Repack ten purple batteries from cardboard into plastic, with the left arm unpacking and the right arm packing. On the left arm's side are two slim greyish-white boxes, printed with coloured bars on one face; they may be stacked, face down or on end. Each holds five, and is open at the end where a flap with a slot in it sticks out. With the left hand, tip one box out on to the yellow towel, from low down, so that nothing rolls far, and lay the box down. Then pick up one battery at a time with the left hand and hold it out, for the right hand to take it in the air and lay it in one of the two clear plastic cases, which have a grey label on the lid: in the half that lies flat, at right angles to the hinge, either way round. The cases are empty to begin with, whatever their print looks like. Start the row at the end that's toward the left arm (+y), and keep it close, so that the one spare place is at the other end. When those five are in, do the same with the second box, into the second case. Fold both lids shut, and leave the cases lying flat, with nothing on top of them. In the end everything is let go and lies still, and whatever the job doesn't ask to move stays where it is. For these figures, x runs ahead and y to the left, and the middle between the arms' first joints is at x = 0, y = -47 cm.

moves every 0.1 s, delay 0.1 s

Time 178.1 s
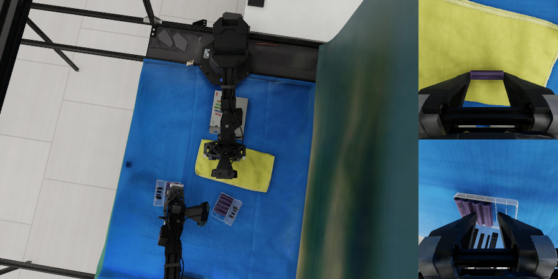C579 R465823260484593534483531406030 L514821296498598483400499506048

L500499499500500500494
L500500500500500500504
R500497500
R499494499
R499480500 L500488499
R499466501 L500475498
R509447505506500498500 L495455492493501501500
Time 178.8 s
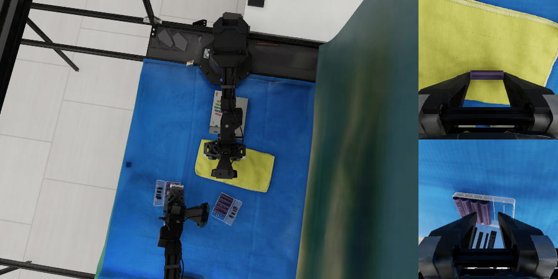C579 R465821259484593532483530406030 L514820297497599484400498506048

R518434509511500496500 L490442485487502502500
R534432512517502492500 L482438474477503503500
R547434513522504488500 L475440469471504503500
R554436512525505487500 L469442465468505503500
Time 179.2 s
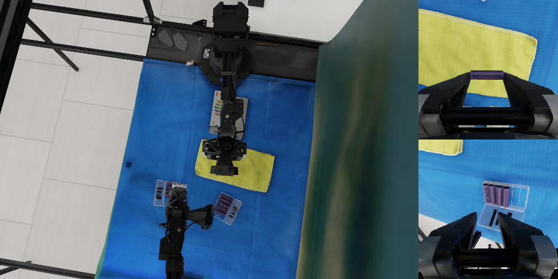C579 R472800262490589545484543411030 L512803291495594467400497507048

R555438510525504486500 L467446468468506503500
R551447511523504487500 L471454473472505503500
R546455513520504489500 L476460477475504503500
R532478519514502492500 L482470484482503502500
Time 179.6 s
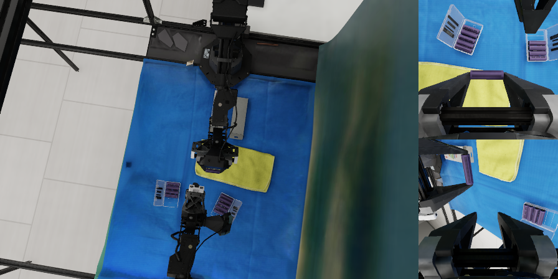C579 R490780266506573569488569428030 L502786280490576436401498514048

R521495524509501495500 L486478489486502502500
R510506524504500498500 L490487495492502501500
R506507522 L493493498496502500500
R503502515 L495495500
